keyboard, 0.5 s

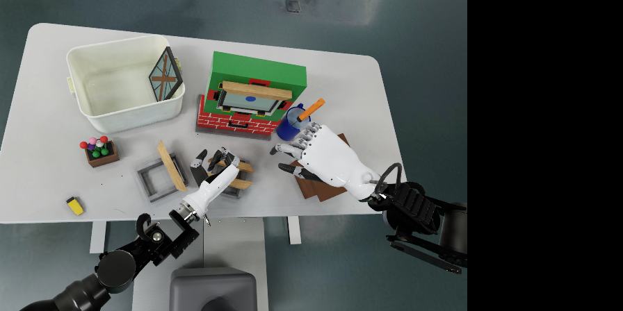R 184 484 160, -74 66 -7, -64 -68 36, 35, tips -65 119 176, -73 174 192, -67 123 143, -86 121 132, -107 126 124. L 82 645 225, -10 46 88, 98 -10 17, 35, tips 31 111 191, 33 181 200, 40 128 150, 61 130 141, 82 136 135. Camera 748, 19 93 31, 98 -20 0

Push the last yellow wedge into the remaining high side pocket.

R> z3 L> a50 f8 s26 k2 q4 l1 z6
